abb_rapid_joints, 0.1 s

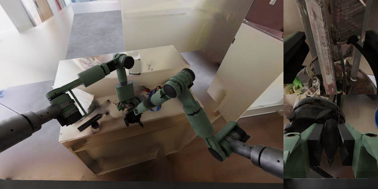R joints 137 -104 -107 -93 13 105 16, 526 14 115, 37 32 -87, 53 -85 -9, 17. L joints 22 102 -50 -37 -56 96 -78, 586 79 22, -25 -12 -96, 49 -87 -2, 58. Torso joints 627. Base. Head 0 48. Camera 105 0 709, 67 1 -74, 1 -100 0
T_ROB_R: MoveAbsJ [137.3,-103.9,-106.7,-93.2,13.0,105.3,15.8], vmax, fine, tool0;
T_ROB_R: g_MoveTo 16.6;
T_ROB_L: MoveAbsJ [21.5,101.9,-50.3,-37.0,-56.0,96.4,-78.5], vmax, fine, tool0;
T_ROB_L: g_MoveTo 57.8;
Set_torso [626.5];
Set_base [0.0,0.0,0.0];
Set_head [0.0,48.0];

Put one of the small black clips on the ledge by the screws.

T_ROB_R: MoveAbsJ [137.6,-102.5,-108.2,-95.7,15.1,107.1,18.6], vmax, fine, tool0;
T_ROB_R: g_MoveTo 0.0;
T_ROB_L: MoveAbsJ [21.5,101.9,-50.3,-37.0,-55.9,96.4,-78.9], vmax, fine, tool0;
T_ROB_L: g_MoveTo 16.2;
Set_base [-0.1,-0.1,0.0];
